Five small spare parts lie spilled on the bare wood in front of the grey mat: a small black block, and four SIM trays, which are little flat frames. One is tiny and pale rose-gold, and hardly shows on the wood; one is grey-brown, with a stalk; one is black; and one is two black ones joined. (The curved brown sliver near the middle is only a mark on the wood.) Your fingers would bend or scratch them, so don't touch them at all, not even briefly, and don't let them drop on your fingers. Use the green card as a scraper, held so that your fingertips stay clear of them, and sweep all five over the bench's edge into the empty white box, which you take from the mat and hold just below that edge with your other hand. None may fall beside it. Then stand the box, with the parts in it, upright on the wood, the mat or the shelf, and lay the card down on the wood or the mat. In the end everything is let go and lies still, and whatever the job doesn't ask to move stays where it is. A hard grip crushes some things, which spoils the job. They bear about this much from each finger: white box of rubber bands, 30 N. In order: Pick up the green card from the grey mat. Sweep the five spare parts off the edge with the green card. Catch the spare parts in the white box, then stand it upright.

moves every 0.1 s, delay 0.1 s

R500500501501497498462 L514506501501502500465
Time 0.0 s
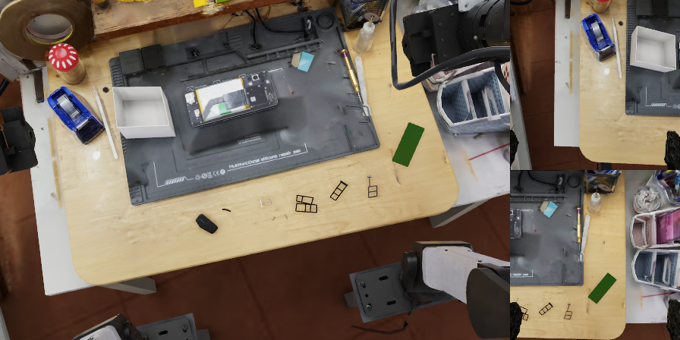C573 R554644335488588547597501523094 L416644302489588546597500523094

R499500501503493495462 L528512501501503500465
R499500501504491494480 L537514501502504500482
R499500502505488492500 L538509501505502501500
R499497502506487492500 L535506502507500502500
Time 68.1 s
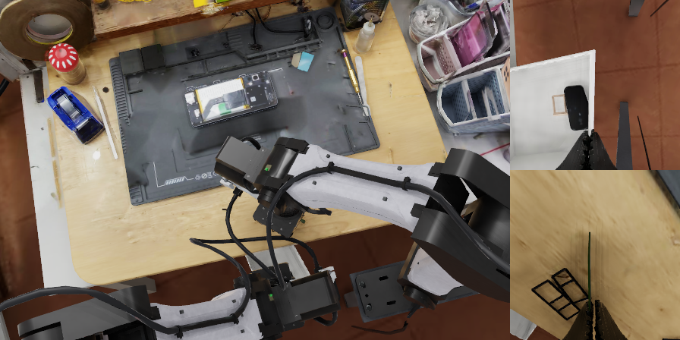C573 R506717294501600503544497590004 L506731265515596522526517405003

R494503482497471501500
R495503481497473500500
R497505483496479500500
R500504483496483500500
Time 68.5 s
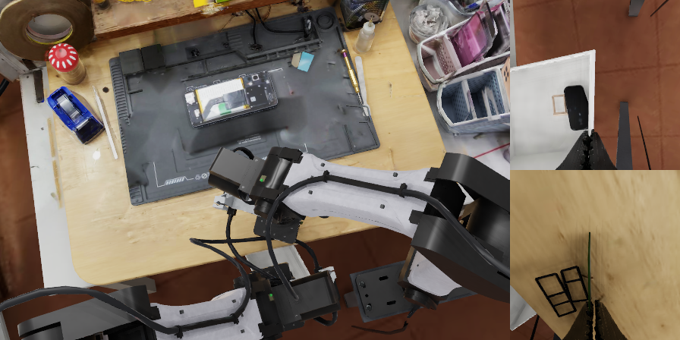C573 R505717292501600504520496598004 L506731265515596522526517405003

R501503483496486500500
R502504481496487500500
R503503480496488500500
R504503482495491500500
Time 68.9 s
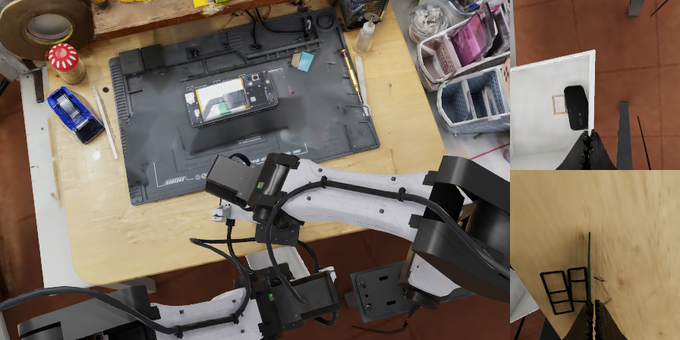C573 R504717290501600505510495599004 L506731265515596522526517405003

R504502483495494500500
R505501484495496500500
R505500485495496500500
R500500500500500500500
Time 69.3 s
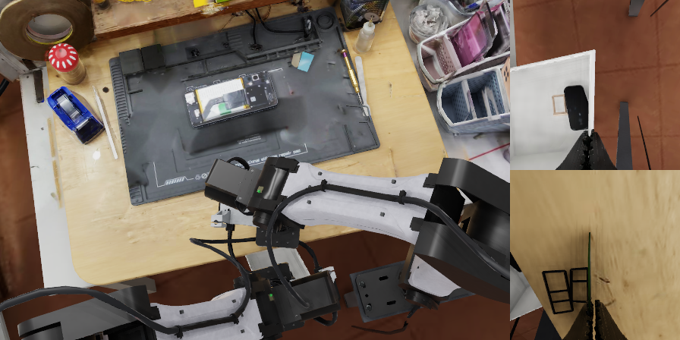C573 R504717290500600505507495600004 L506731265515596522526517405003

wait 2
R499500497
R499500497
R499500497
R499500498
R499500498
hold
R499500498
R499500498
hold
R501500491496502500500
R502500484493505500500
R503500477490506500500
R503500471488506500500
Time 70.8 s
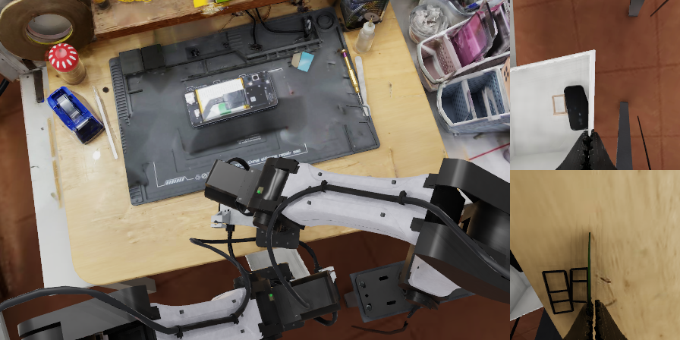C573 R504717289500600505508495600004 L506731265515596522526517405003

R504500466486505500500
R505500464484503500500
R507500464483503499500
R508500463483502499500
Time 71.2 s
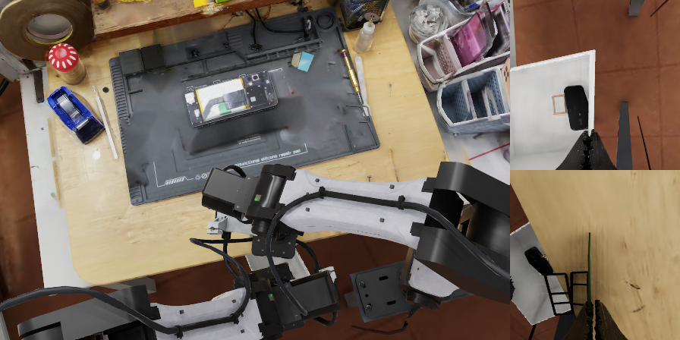C573 R502717284497600497510503599004 L506731265515596522526517405003

R509500468485502498500
R510500475488502497500
R511489485491502497500
R512478493493502497500
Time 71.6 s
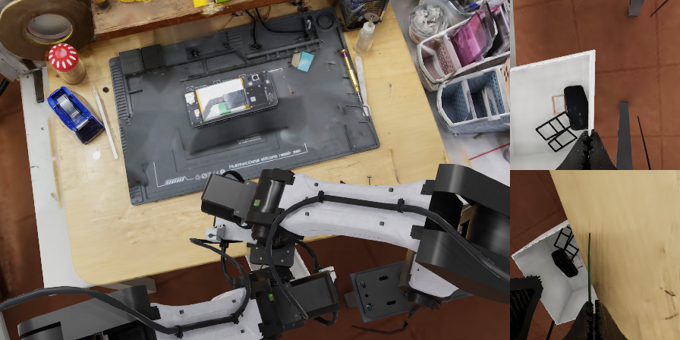C573 R501717279496599490511510599004 L506731265515596522526517405003

R518476500495509497500
R521475507497516498500
R526479511498522499500
R530485512499526498500
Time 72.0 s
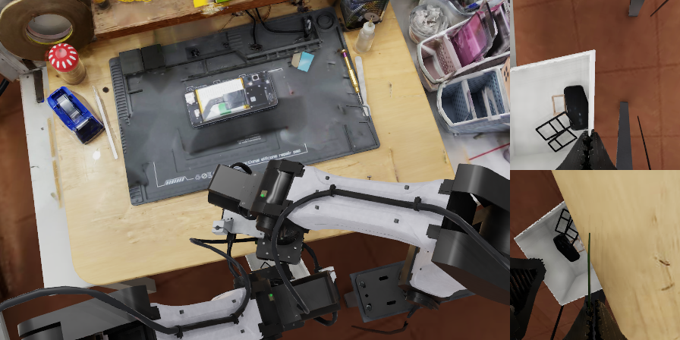C573 R505713281498599488519512597004 L506731265515596522526517405003

R536492511499527496500
R539496511499528495500
R539496512499528495500
R538495512500528496500
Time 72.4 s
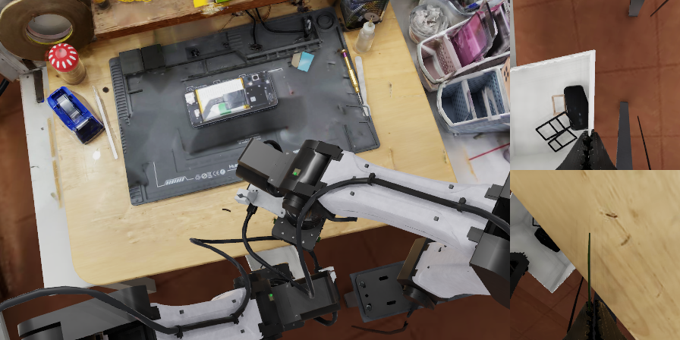C573 R514711287495599489547512588004 L506731265515596522526517405003

R538495513501528496500
R538496512501527495500
R538497512501527495500
R538497512501527494500
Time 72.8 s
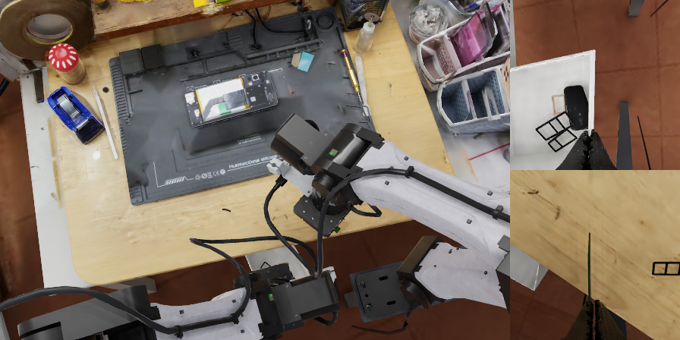C573 R523710293494600493569510571004 L506731265515596522526517405003

R538497512501527495500
R538497511501527495500
R538497510501527495500
R537498510501526495500
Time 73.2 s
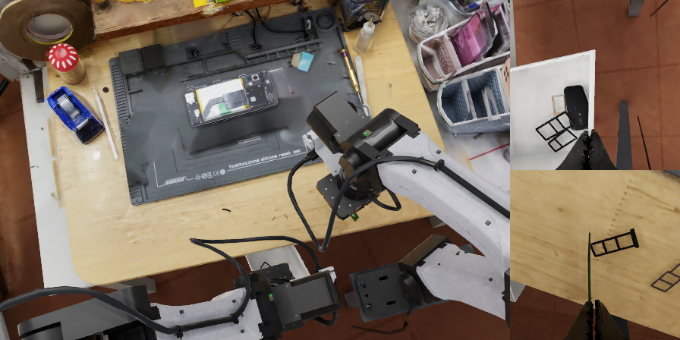C573 R533709299495600496587507549004 L506731265515596522526517405003

R536498510501526495500
R535498509501525495500
R526498503500518496500
R523500501500515496500
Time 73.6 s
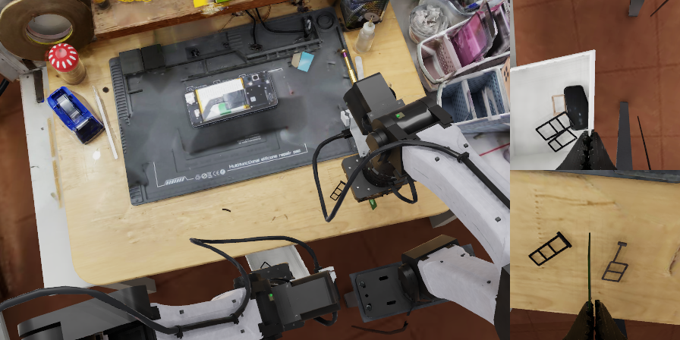C573 R542709305497600499597503526004 L506731265515596522526517405003

R520501501500513497500
R521503502500513497500
R515502500500509497500
R511505499500505498500
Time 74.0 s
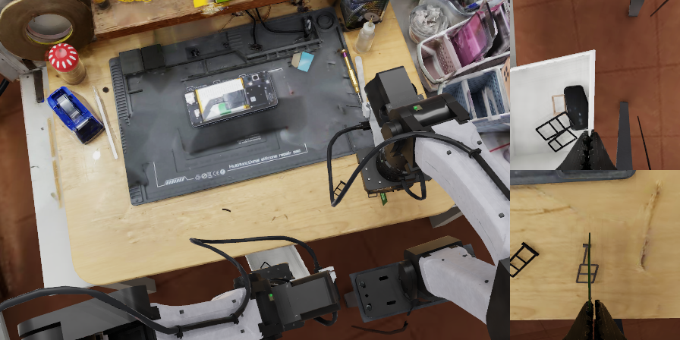C573 R547710306498600499599502515004 L506731265515596522526517405003

R509507500500503498500
R510508501500503499500
R509509502
R509509502
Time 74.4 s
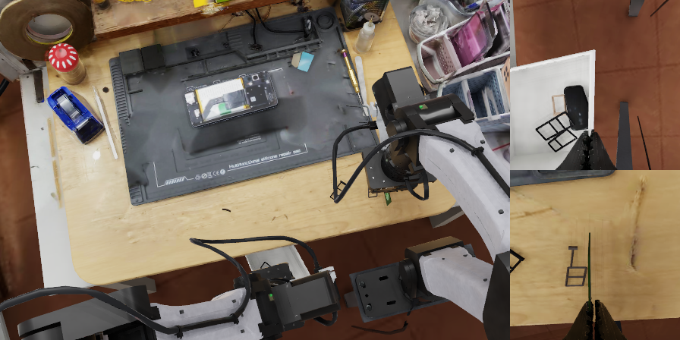C573 R549711307499600499599501511004 L506731265515596522526517405003

R508509502
R506507502
R504504501
R503503500
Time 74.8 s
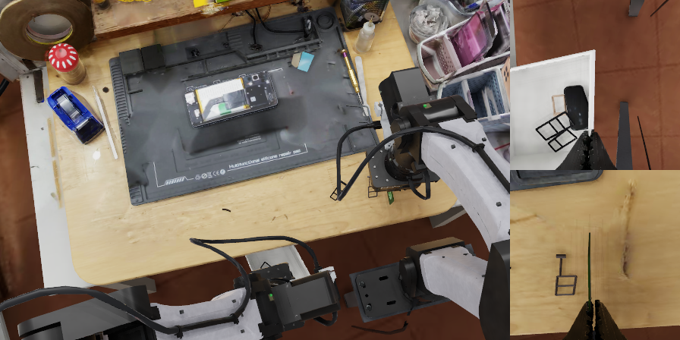C573 R550713307499600499599501511004 L506731265515596522526517405003

R503502499
R504502498
R504502498
R504502497
R503502497
R503502497
R503502498
R503502498
R503502497
R503502497
R503502497
R503502497
R503502497
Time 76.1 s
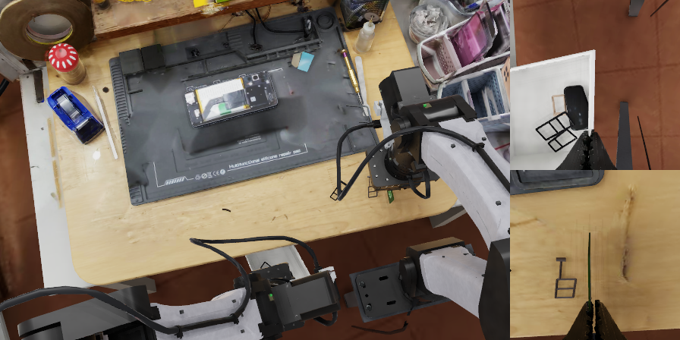C573 R550713308499600499599501512004 L506731265515596522526517405003

R503501498
R503500500
R502499501
hold
